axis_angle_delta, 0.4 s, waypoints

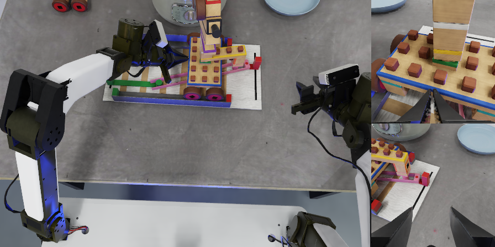R 334 -293 191, 77 28 -58, 35 -94 0, 39. L 467 -3 76, 27 -83 -49, -95 -31 0, 0. Camera -2 -28 795, 35 2 -94, 3 -100 -1

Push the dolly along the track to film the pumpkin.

right position: 0.0 -0.1 0.1; rotation: -0.50 -0.85 -0.16 0.2; gripper: 4.0
left position: 0.0 -1.4 -0.2; rotation: -0.14 -0.90 0.42 0.5
